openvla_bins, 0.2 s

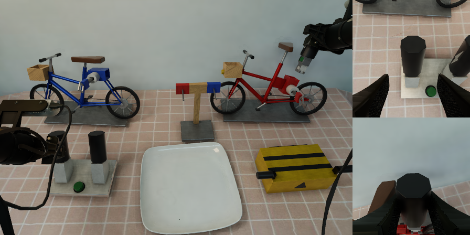R 380 -205 620, -4 -13 99, 96 27 8, 36. L -291 75 504, 4 21 98, 100 1 -4, 65. Camera 541, -2 -70 -72

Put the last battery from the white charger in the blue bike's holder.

128 128 132 128 128 128 0 128 128 128 128 128 128 169
